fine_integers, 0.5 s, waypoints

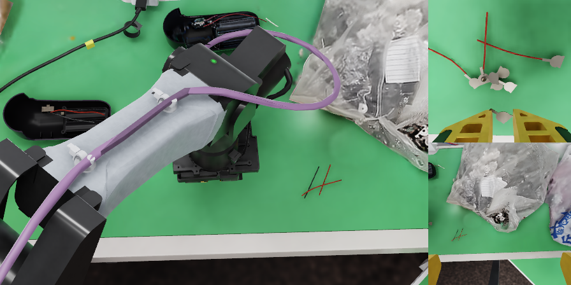R 277 -277 307, 46 -1 -89, -2 -100 0, 93. L 265 8 42, -2 1 -100, 3 -100 -1, 12. Camera 18 1 856, 33 0 -94, -3 -100 -1
27710,-27736,30743,30504,-366,7480,9300,26545,754,4229,-31274,-524,281,1183

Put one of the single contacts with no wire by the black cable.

27692,-27725,30758,30506,-366,7485,9300,26421,820,6821,-31342,-502,158,0
